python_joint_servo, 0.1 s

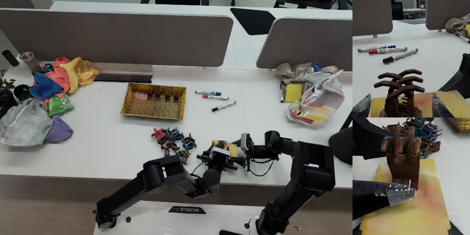R joints -9 101 46 -34 -70 -90, 287 -179 56, 14 92 -36, 99 -16 -2, 60. L joints -72 135 64 78 -57 9, 292 -137 82, 96 -26 0, -26 -96 -2, 49. Camera -113 45 896, 56 2 -83, 5 -100 1
right.servo_j([-0.158, 1.759, 0.808, -0.589, -1.215, -1.563])
right.gripper.move(0.060)
left.servo_j([-1.265, 2.354, 1.113, 1.362, -0.989, 0.158])
left.gripper.move(0.049)

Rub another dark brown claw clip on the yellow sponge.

right.servo_j([-0.159, 1.760, 0.806, -0.586, -1.201, -1.560])
right.gripper.move(0.021)
left.servo_j([-1.281, 2.318, 1.091, 1.358, -0.999, 0.162])
left.gripper.move(0.050)
